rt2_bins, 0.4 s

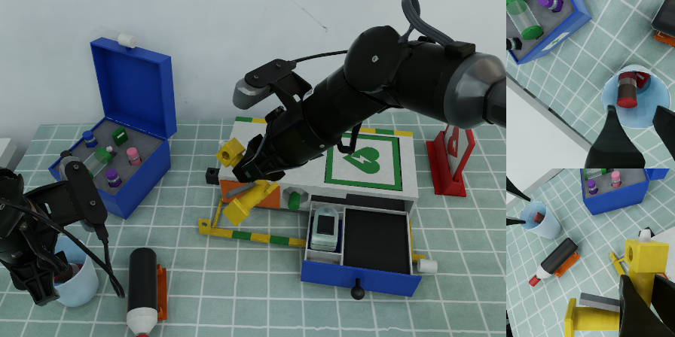R 366 47 158, 16 65 -74, 80 -53 -28, 20. L 277 295 109, 29 17 -94, -82 -47 -34, 41. Camera 10 22 557, 66 3 -75, 0 -100 -4

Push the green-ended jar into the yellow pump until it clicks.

0 128 128 128 128 128 128 255 150 131 146 98 115 143 147
